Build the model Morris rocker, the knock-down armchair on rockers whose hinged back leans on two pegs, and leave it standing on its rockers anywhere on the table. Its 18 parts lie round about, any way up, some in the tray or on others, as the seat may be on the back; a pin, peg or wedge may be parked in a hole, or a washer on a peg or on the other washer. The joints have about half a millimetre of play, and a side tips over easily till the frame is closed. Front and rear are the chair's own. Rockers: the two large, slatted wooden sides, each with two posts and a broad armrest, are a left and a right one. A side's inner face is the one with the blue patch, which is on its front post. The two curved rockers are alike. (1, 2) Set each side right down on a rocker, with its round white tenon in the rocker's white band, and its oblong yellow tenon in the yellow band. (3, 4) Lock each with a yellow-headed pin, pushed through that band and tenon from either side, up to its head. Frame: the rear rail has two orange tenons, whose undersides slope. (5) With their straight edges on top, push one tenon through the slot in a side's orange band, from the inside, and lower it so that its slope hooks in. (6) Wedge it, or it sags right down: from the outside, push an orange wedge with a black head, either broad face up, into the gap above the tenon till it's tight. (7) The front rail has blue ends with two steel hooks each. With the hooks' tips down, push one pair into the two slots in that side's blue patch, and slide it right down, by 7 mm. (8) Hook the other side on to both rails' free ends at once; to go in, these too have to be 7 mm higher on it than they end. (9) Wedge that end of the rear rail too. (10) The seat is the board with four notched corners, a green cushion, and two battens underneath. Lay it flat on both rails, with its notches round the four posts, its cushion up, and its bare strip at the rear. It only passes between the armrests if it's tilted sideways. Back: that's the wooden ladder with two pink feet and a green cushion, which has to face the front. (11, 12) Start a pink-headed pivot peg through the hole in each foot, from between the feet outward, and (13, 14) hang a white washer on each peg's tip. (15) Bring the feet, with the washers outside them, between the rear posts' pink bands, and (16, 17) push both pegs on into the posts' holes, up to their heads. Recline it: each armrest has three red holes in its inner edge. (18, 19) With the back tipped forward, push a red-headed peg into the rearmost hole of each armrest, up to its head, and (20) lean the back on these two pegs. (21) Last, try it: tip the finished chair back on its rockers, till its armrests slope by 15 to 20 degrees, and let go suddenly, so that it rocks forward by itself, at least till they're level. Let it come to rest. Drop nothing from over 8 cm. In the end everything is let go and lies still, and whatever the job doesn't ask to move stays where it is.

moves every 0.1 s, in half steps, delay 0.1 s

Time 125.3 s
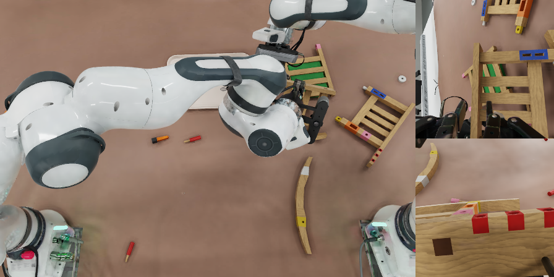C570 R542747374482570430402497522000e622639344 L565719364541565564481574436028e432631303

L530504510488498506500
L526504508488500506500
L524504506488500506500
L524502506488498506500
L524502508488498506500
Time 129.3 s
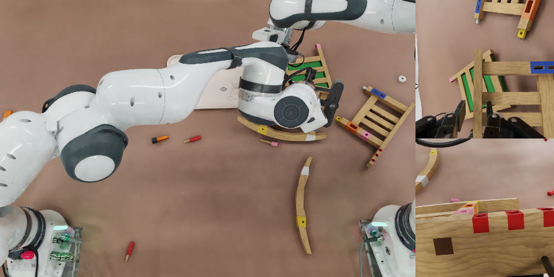C570 R542747374482570430402497522000e622639344 L572725372536574556479565427028e437649308

L508508506
L508508506
L508508506
L506506508
L506506508
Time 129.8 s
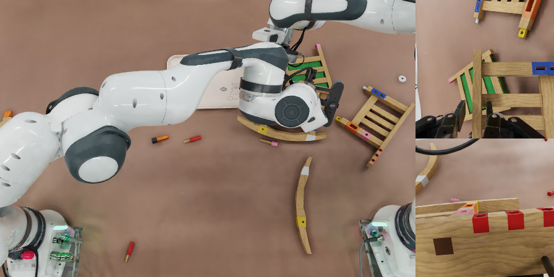C570 R542747374482570430402497521000e622639344 L573726373536574556479565427028e438651308

L506504506
L504502504
L504502502
hold
hold
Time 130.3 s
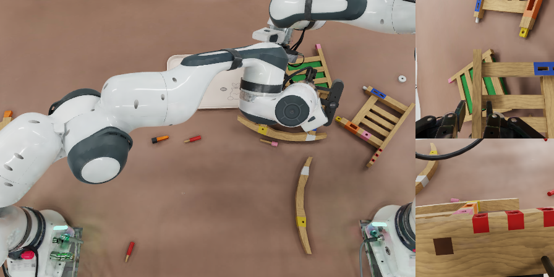C570 R542747374482570430402497521000e622639344 L573727373536574557479565427028e438652308

hold
hold
hold
L500500500500500500472
L500500500500500500472
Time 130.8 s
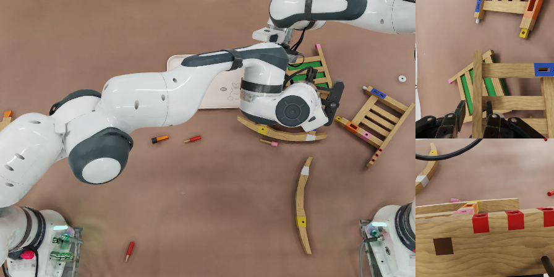C570 R542747374482570430402497521000e622639344 L574727373536574557479565427028e439653308

L500500500500500500472
L500500500500500500486
L500498502500500500487
L500498502500500500487
L500498502500500500487
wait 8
L498492498504502498490
L496484494508502498490
L496476490512502496490
L494470486518502494490
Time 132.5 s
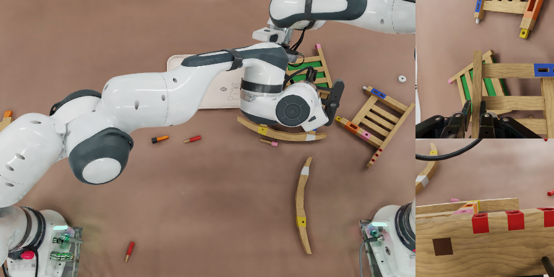C570 R542747374482570430402497521000e622639344 L574727373536574557479566428013e439652307

L490464480522502492490
L486462476522502490490
L478458472524502488490
L472458470526502486490
L468456468528504486490
